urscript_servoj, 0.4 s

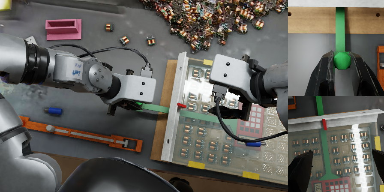R joints -83 -49 64 8 31 31 71, 299 -43 141, -11 48 -87, 98 20 -2, 79. L joints -102 80 -124 -30 -69 16 -9, 219 91 64, 16 -54 -83, -95 -30 2, 18. Camera 100 17 724, 20 11 -97, 47 -88 0
servoj([-1.4531, -0.8583, 1.1124, 0.1426, 0.5334, 0.5400, 1.2314]) # right
rq_move(4) # right
servoj([-1.7887, 1.3902, -2.1727, -0.5156, -1.2121, 0.2807, -0.1582]) # left
rq_move(198) # left

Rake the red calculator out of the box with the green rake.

rq_move(0) # right
servoj([-1.7999, 1.3335, -2.1485, -0.5115, -1.2438, 0.2969, -0.1274]) # left
rq_move(255) # left
